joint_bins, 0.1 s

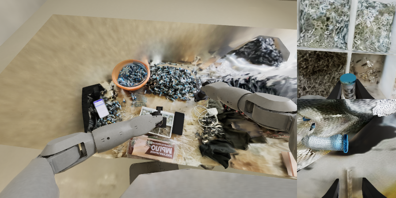R joints -50 -35 94 37 -82 -45 8, 602 -412 12, 3 2 -100, 15 -99 -2, 27. L joints 35 28 -84 -91 107 27 -54, 407 -53 97, 15 -20 -97, -24 -96 16, 16. Torso joints -103. Base. Head -6 62. Camera 166 52 931, 47 -5 -88, -11 -99 0

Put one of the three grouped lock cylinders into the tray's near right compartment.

127 128 128 126 128 126 132 75 128 126 127 128 126 128 128 0 128 128 128 128 128 128
